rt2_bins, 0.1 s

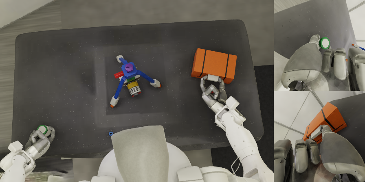R 465 -372 79, 96 -27 8, -27 -96 0, 49, tips -52 -69 198, -50 -126 197, -23 -77 97, -4 -81 91, 15 -88 82. L 306 443 59, 89 13 -44, 15 -99 0, 59, tips -51 64 200, -49 135 199, -21 75 100, -1 76 94, 18 83 84. Camera 75 26 1538, 24 -2 -97, -10 -100 0

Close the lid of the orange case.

0 128 128 128 128 128 128 140 128 128 128 128 128 128 128 128 128 128 128 128 128 128 128 128 128 128 128 128 128 96 128 128 128 128 128 128 128 128 128 128 128 128 128 128 128
